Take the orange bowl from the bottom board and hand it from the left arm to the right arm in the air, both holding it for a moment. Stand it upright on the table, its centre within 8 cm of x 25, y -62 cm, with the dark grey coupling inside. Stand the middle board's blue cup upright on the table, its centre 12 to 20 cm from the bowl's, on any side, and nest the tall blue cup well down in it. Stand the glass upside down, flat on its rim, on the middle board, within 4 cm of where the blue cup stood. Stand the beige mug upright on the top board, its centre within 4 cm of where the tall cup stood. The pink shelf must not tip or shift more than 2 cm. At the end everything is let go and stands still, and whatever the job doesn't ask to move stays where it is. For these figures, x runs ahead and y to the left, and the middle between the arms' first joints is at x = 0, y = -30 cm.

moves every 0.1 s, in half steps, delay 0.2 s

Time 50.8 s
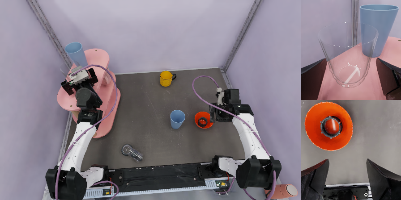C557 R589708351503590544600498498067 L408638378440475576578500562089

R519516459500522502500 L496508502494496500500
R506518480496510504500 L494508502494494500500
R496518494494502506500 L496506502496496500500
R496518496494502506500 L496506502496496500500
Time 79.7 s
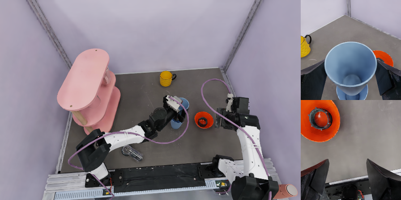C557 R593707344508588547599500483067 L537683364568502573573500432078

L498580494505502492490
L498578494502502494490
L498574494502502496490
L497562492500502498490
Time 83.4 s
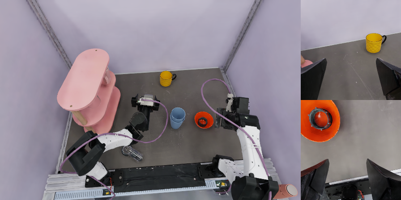C557 R593707344508588547599500483067 L486682380503485599599510498089

L338480543517432493500
L349494528510442497500
L360506515506450498500
L388504497502464500500
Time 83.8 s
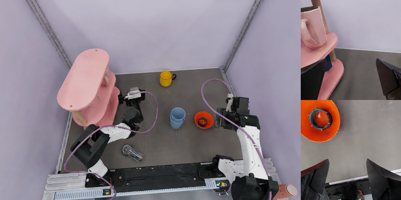C557 R593707344508588547599500483067 L461680389468478592594506534089

L409498485502474500500
L437502481500484502500
L453506480498490502500
L469502484498494502500
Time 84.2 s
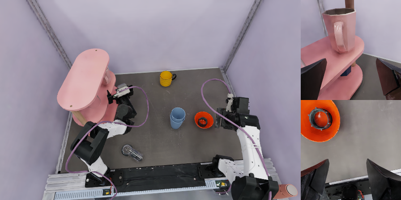C557 R593707344508588547599500483067 L444679390450475583585503552089

L477502486
L492498493500500500500
L504496500502502500500
L504496502
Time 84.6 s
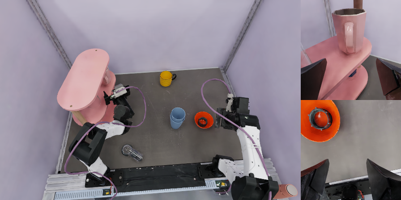C557 R593707344508588547599500483067 L440678389447475581583503555089

L504496502
hold
hold
hold
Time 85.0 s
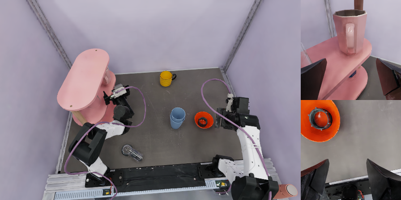C557 R593707344508588547599500483067 L440678389447474581583502555089

L503510516496506504461
L506518531492510505461
L499520544492512505471
L492522554492512505500
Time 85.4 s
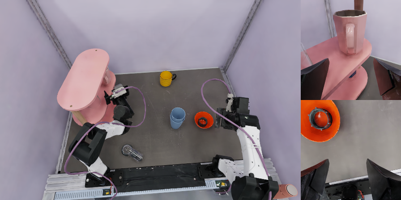C557 R593707344508588547599500483067 L440678389447474581584501555065

L483526559492510503500
L479526563492508503500
L479522561492504501500
L482520557492502501500
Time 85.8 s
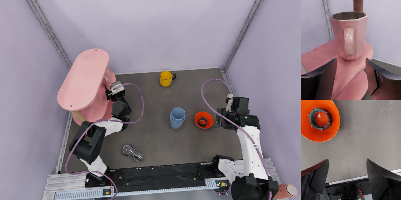C557 R593707344508588547599500483067 L437678394448474582584503554050

L488520545492504501500
L493522536494504502500
L498522526494504502500
L500520520494504502500
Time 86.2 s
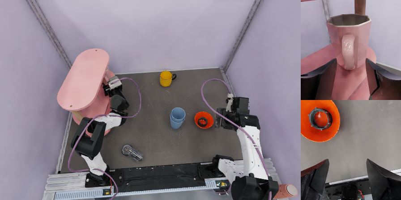C557 R593707344508588547599500483067 L432678401446475581583503556050

L502508506498502500500
L500496494502500498500
L500494494
L498496496
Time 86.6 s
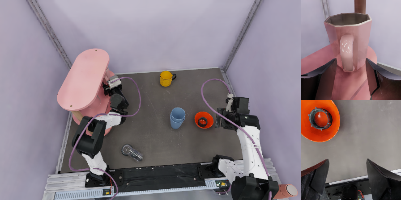C557 R593707344508588547599500483067 L432679402446475580582503557050

L496496496
L496496496
L498496496
L498496496
L498496496
L498496496
L498496496
L498496496
L498498496
L498498496
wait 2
L500506500
L500506500
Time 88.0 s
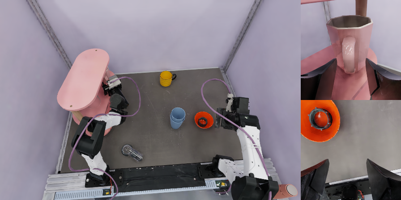C557 R593707344508588547599500483067 L432677402446475580582502557050

L500506500500500500460
L500506500500500500460
L500506500500500500461
L500506500498500500485
L500506500498500500485
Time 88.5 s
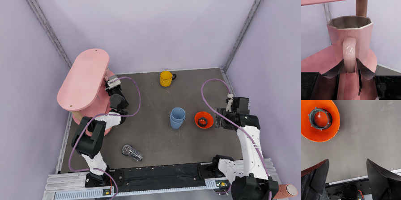C557 R593707344508588547599500483067 L431677402445474580582502557016

L500506500498500500485
L510476499506504498490
L520444498514508497490
L535436495514510497490
L549430494512512497490
L587434497512520497490
L614438501512526499490
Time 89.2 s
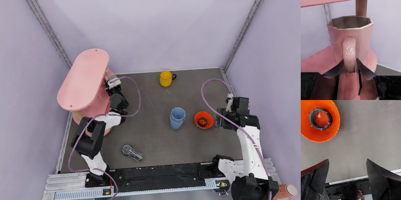C557 R593707344508588547599500483067 L432677402446475580583502556016

L634438503512530499490
L642438501510530499490
L621408493512520499490
L597380486512512499490
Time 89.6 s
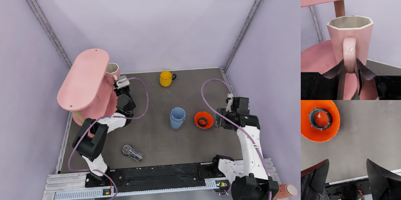C557 R593707344508588547599500483067 L448675401456477587589503546016

L560352483510500501490
L532330478510492503490
L500312472512486503490
L483298465514482503490
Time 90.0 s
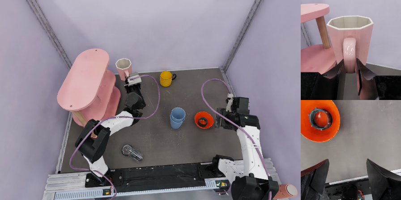C557 R593707344508588547599500483067 L464665400462476589592503540016

L453302460514476501490
L431312462512472503490
L414354477506466506490
L404392492497462510490
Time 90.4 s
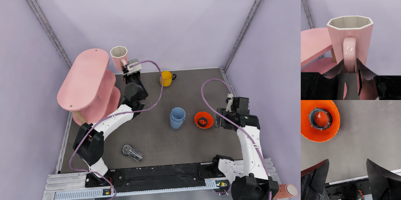C557 R593707344508588547599500483067 L462642397453473584587501549016

L380418497500456506490
L368434498502454502490
L371458506504458502490
L374474516506462502490
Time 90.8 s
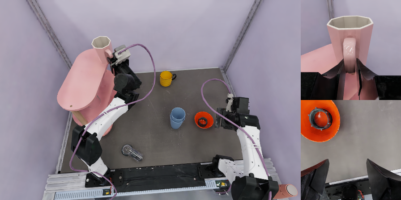C557 R593707344508588547599500483067 L446626395436472572575499566016

L395502534504476506490
L416522548503490512490
L444536548501500512490
L468548550499506512490
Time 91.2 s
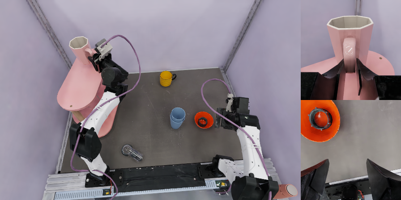C557 R593707344508588547599500483067 L424626395421474555558498582016

L492546548497510512490
L505538542497512512490
L513526537497514512490
L513528533493512510490
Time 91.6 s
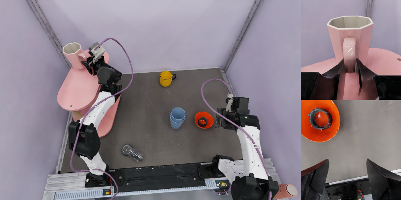C557 R593707344508588547599500483067 L415635397417476550552502586016

L513510519496508506490
L511492507498504502490
L510494507
L508494507
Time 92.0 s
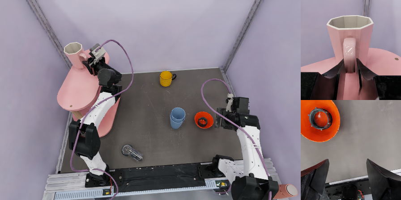C557 R593707344507588547599500483067 L416635398418474552553501585016

L506494506
L506494506
L506494506
L506494506
L506494506
L506494506
L506494506
L506494504
L506494504
L506494502
